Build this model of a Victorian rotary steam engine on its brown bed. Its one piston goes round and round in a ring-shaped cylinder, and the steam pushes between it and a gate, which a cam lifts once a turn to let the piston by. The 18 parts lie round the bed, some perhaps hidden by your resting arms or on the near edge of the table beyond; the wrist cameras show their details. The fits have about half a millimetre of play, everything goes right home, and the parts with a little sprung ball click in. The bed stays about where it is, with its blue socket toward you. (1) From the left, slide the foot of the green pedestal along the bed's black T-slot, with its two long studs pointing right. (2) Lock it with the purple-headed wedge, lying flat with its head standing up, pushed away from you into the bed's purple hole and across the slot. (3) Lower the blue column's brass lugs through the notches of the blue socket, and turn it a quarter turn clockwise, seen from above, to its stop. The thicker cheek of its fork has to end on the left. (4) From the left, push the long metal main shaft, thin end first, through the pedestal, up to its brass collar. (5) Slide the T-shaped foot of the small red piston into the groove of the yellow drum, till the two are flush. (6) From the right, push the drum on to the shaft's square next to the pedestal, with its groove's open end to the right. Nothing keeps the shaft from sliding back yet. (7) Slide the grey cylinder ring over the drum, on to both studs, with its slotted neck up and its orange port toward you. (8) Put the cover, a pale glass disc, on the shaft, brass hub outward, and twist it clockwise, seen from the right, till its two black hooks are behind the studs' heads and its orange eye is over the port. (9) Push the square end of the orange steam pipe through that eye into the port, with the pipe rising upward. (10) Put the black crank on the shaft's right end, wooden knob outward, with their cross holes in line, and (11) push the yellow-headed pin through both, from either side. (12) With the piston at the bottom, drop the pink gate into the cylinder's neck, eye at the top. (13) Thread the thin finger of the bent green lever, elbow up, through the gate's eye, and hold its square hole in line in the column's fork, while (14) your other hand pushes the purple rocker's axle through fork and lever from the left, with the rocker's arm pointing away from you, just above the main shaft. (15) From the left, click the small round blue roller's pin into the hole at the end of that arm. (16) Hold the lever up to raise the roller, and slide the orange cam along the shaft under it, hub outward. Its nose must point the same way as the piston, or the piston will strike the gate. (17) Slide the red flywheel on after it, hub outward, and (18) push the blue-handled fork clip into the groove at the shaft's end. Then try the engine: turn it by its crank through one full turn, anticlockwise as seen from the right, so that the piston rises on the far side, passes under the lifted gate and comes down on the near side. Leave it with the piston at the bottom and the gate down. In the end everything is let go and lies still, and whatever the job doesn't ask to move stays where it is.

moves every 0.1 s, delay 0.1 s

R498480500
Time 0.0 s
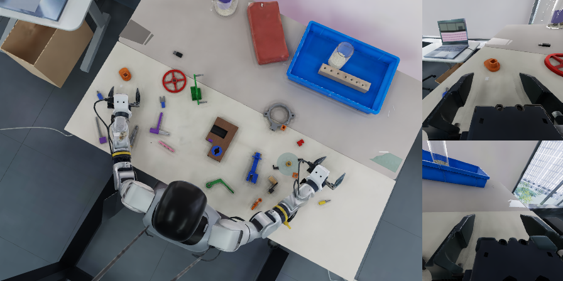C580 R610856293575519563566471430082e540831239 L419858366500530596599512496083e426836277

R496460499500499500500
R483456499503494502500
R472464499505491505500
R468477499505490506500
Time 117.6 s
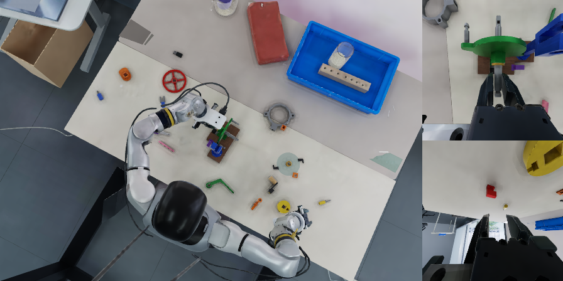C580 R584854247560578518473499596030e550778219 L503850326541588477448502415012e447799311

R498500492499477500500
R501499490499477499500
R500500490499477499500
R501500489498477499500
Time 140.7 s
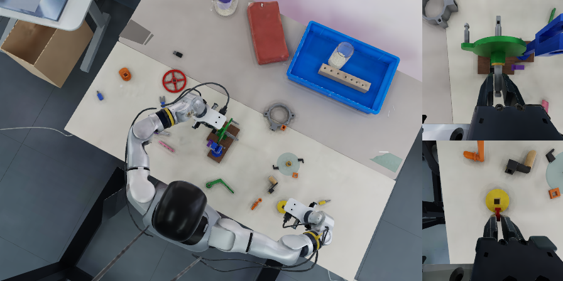C580 R570862252463591519550502586008e555797225 L503850326541588477448502415012e447799311

R501497501
R500498501
hold
hold
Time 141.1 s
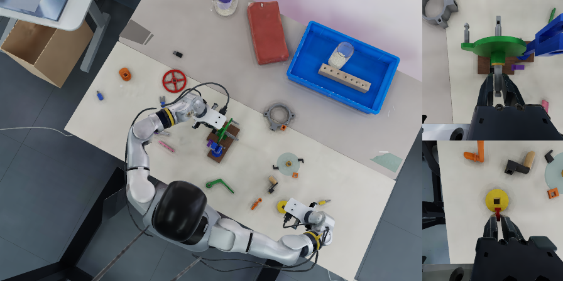C580 R570861252463591520550502586008e555797225 L503850326541588477448502415012e447799311

hold
R500501500
R500503500
R500504500
R500505500
R500506499
R500506498
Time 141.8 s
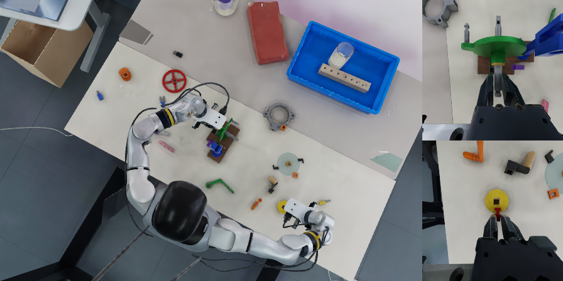C580 R570862252463591520550501587008e555798225 L503850326541588477448502415012e447799311

R500500500500500500494
R500500500
hold
hold
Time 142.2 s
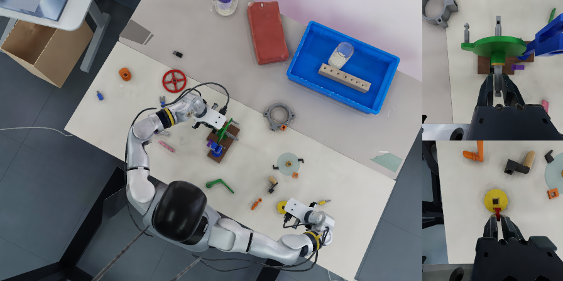C580 R570862252463591520550501587008e555798225 L503850326541588477448502415012e447799311

hold
hold
R500501500500496498494
R499500499500492497494
R499501498500492497494
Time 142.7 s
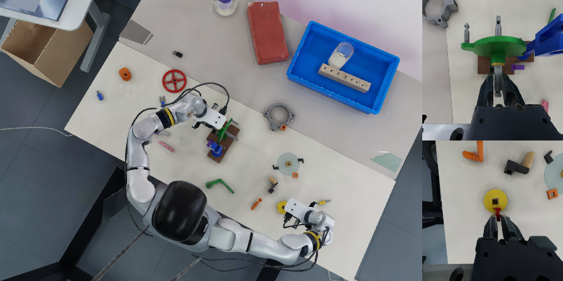C580 R570862252464591519547500588008e555798225 L503850326541588477448502415012e447799311

R499500498500496499494
hold
hold
hold
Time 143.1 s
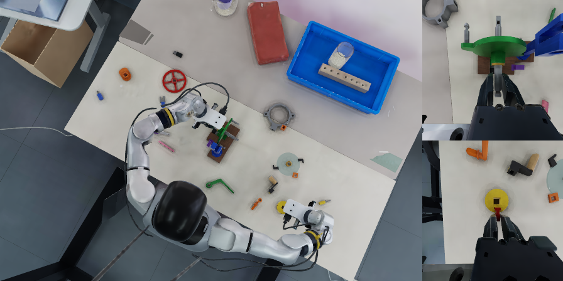C580 R570862252464591518544500590008e555798226 L503850326541588477448502415012e447799311

hold
R500501499
R500501498
R499502498
R499503499
R500504499
R499505499
R499505499
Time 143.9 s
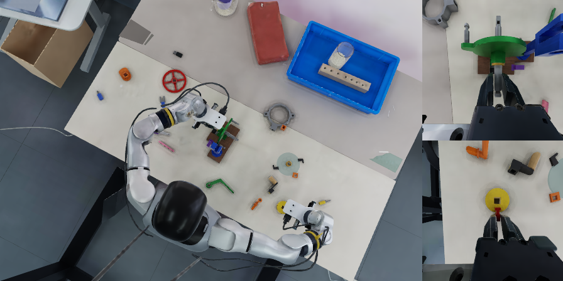C580 R570862252464591519544499590008e555798226 L503850326541588477448502415012e447799311

R499504499
R499503499
R500502499
R499502499
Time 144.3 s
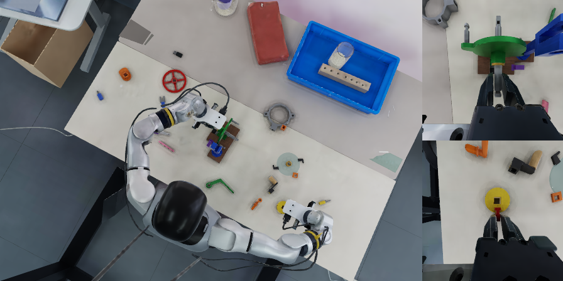C580 R570863252464591519544499590008e555799226 L503850326541588477448502415012e447799311

R499502499
hold
hold
hold
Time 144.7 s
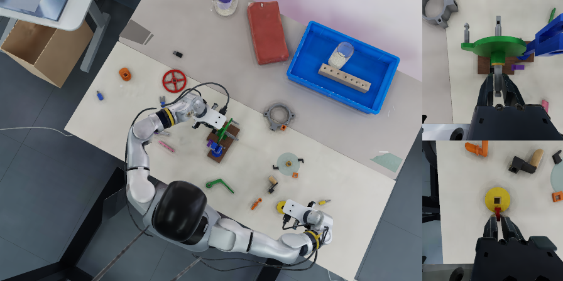C580 R570864252464591518544500590008e555799226 L503850326541588477448502415012e447799311

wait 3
R500503500
R500506500499500499494
R501507499
R502506499
R501505501
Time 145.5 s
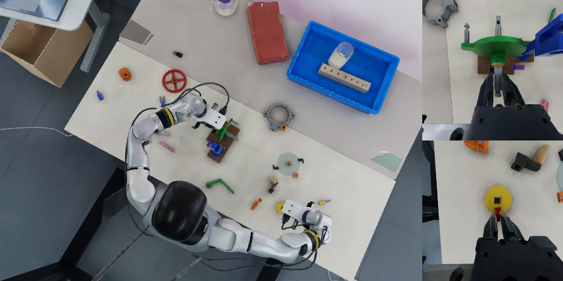C580 R569866251464592517544500590008e555800226 L503850326541588477448502415012e447799311

R501504499
R501502498
R501502498
R501502499
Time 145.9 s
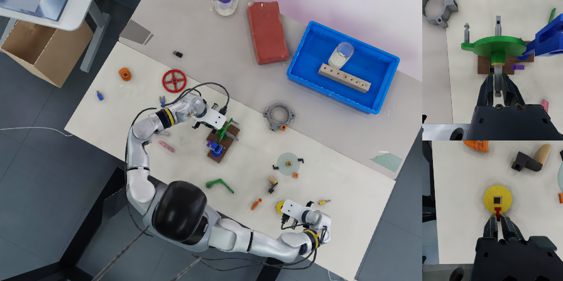C580 R569866252464592518544500590008e555801226 L503850326541588477448502415012e447799311

R501502499
R501502499
R501502499
R501502499
R501502499
R501502499
R501501499
R500500500
